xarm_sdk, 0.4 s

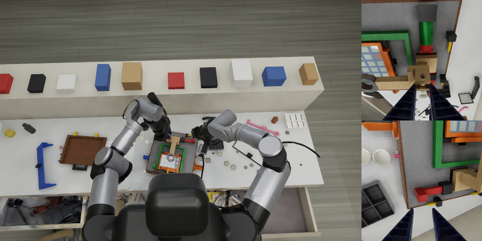R 456 -134 126, 7 31 -95, 22 92 31, 29. L 467 4 148, -6 -26 -96, 98 -22 0, 21. Camera -1 -26 1341, 42 -2 -91, -4 -100 1
right.set_servo_cartesian([455.6, -134.2, 126.0, 161.7, -0.4, 166.5])
right.set_gripper_position(237)
left.set_servo_cartesian([466.7, 4.3, 147.8, 179.8, 15.4, 77.2])
left.set_gripper_position(171)

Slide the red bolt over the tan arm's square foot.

right.set_servo_cartesian([455.6, -134.3, 126.0, 161.7, -0.4, 166.5])
right.set_gripper_position(233)
left.set_servo_cartesian([467.4, 4.2, 140.5, 179.9, 15.5, 77.4])
left.set_gripper_position(0)
